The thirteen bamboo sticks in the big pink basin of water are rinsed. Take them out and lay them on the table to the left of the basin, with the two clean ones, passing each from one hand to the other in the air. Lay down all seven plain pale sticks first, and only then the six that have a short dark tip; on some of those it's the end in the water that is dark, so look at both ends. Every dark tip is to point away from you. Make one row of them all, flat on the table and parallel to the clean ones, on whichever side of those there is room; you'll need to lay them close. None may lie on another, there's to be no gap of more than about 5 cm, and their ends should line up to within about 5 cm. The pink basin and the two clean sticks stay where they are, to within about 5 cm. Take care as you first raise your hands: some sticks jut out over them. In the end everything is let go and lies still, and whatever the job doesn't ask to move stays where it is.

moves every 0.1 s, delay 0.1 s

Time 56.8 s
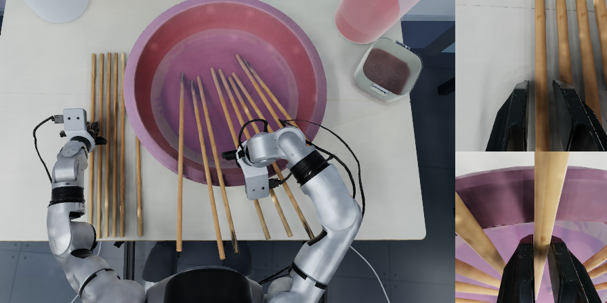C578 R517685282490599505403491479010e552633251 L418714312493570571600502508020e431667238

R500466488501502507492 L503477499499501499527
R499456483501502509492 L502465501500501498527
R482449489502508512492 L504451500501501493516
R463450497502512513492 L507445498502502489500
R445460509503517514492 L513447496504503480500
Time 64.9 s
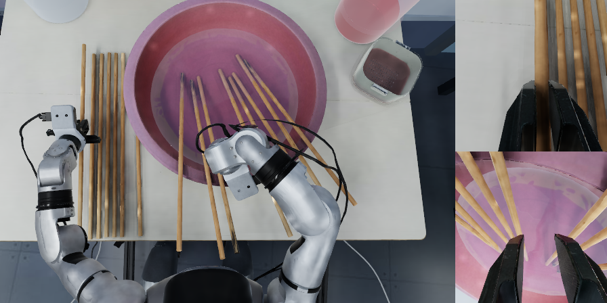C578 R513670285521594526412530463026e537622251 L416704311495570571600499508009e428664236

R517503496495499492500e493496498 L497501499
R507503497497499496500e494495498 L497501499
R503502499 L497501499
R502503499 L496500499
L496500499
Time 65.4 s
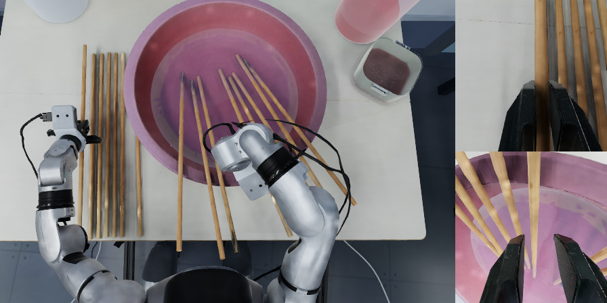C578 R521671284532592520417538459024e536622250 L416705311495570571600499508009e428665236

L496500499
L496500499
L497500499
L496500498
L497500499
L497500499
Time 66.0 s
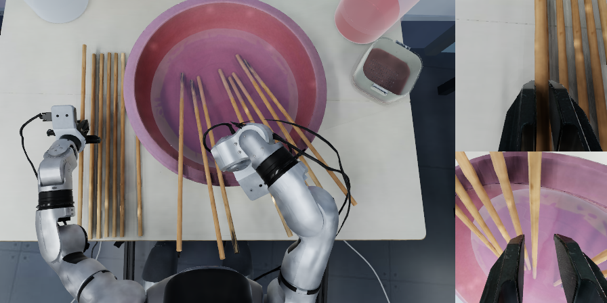C578 R521672284533592520417538459024e535622250 L416705311494570571600500508009e428664236

L497501498
L497501498
L497500499
L496501498
L496501498
L496501498
L496501498
L496501498
L496501498
L496501498
L497501498
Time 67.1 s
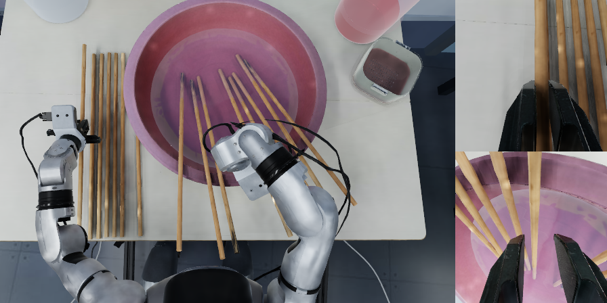C578 R521672284533592520418539459024e535622250 L416705311494570571600500508009e428664236

L498500499
hold
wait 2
R503505501 L497504500
R506511501 L496508499500501501492
R510520503 L495514500
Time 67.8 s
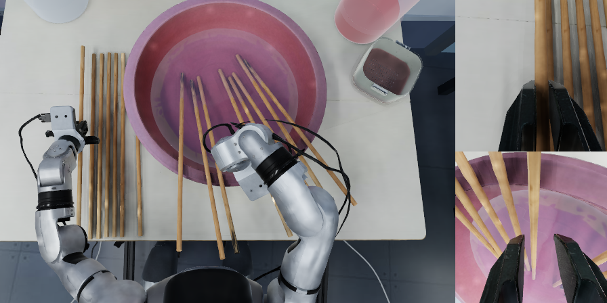C578 R521673283533592519418538458024e536622251 L415705310493571570600501509009e428665236

R512525505 L498520499
R511525506e508511505 L499521500
R510522507e506510504 L499519500500501501492
R508516506 L500514500
R506513504 L500510500
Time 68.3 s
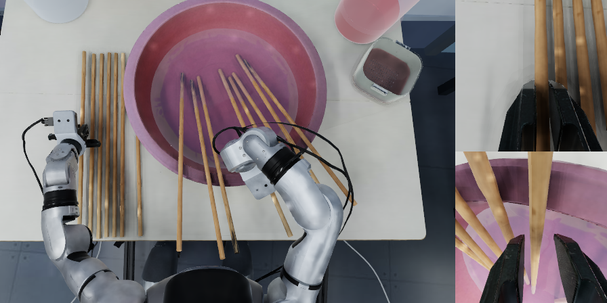C578 R526683285533592519418538457024e540626253 L413712310493571570600501508009e429667237

R502505503501500500476 L501506500500501501514
R501502502500500500476 L502504499500501500511
R500500501500500501489 L502502500500501500508
R500500501500500501492 L503502500
R500501500500500501492 L503503499
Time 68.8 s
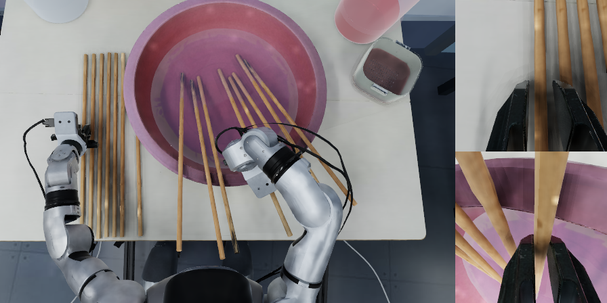C578 R526685285533592520418539458009e540628253 L413714310493570571600502508019e430668237

R501501500500500500492 L503502500
R501493498500502504492 L503497500
R502485495500503508492 L503492499
R501469488500505514492 L503479500500501499527
R499458482500506519492 L503470501500501499527
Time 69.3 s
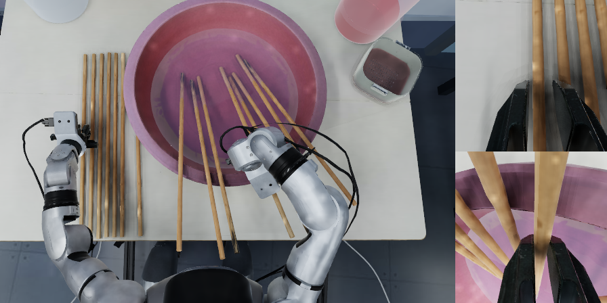C578 R527681285529594519415534460009e543626251 L413712310493570571600503508025e429666236

R486455485501511524492 L505460499500502496516
R475460491501515526492 L509452498501503492500
R457470504501520528492 L515452494503504484500
R447475515501523529492 L523457492504505476500
R435479521502523529492 L527462492505505472500
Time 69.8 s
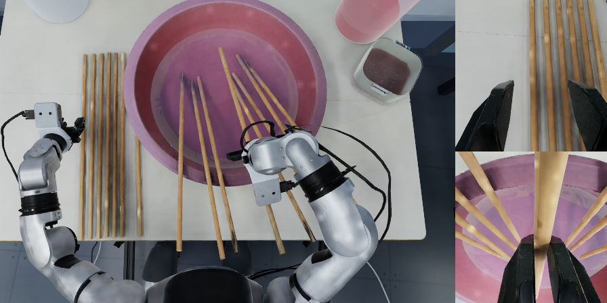C578 R519664282499598519402503479009e547618244 L414693309501569572600493506046e425659234

R427478522502522530492 L527466491505505470500
R423480521503521529492 L526466491505505470500
R422483520504519528492e472506511 L525464491505504470500
R422492517506515523492e469509510 L524465491504504470500
R422498515509512520492 L525464492504504470500
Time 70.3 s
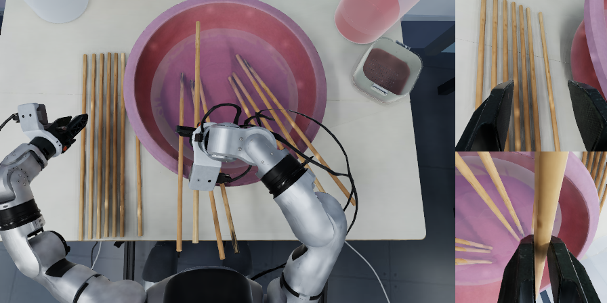C578 R491659288472593525405470504009e537617247 L422680306528558576590457500046e422656231

R425506512514508516492 L525467493502504472500
R428513510516506514492 L526466494502505473500
R437516507517503512492 L527473496501506476500
R444515507517502511492 L527480497501507479500
R461507509515503510492 L524487498501506484500
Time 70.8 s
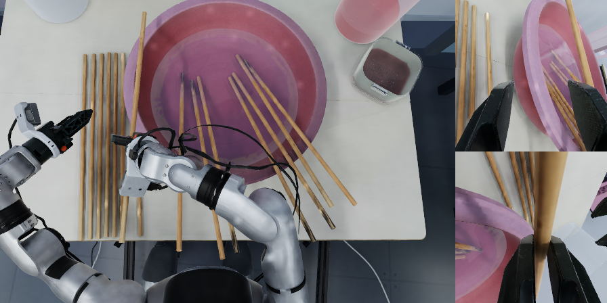C578 R454667288454578543414449502009e517623249 L433666304552539576565424494046e423654232

R472504508512503508492 L520490499501505489500
R488498510508503506492e494510502 L513493499501504493500
R496497508504502504492e499507503 L508497499500503496500
R500493507502502503492 L505497499
R502493506501502502492 L504499499
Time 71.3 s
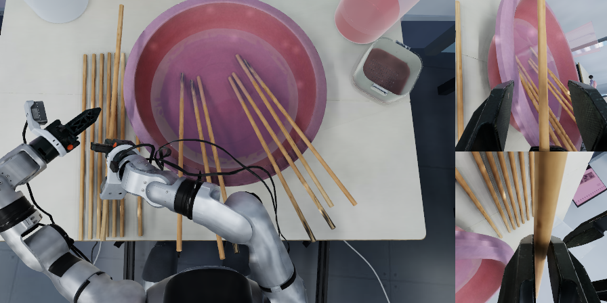C578 R445670289449569552418442496009e509629248 L439664304560531574555417490046e424656234

R502495505 L504499499
R502495505 L504498500
R502495505 L503498500
R502495505 L503499500
R502495505 L503500499
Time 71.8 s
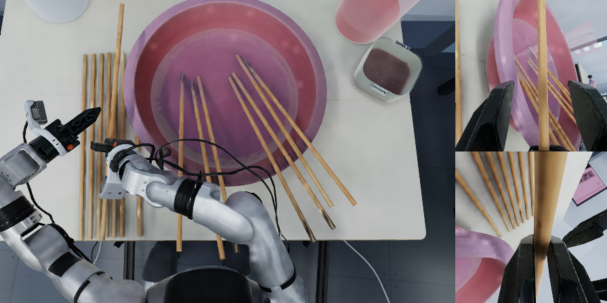C578 R445670289449568552419442496009e510629248 L439663304560531574555417490046e424656234

R502495505 L503499499
R501496504 L503499499
R501498503 L504499499
R500499502 L503499499
L503499499
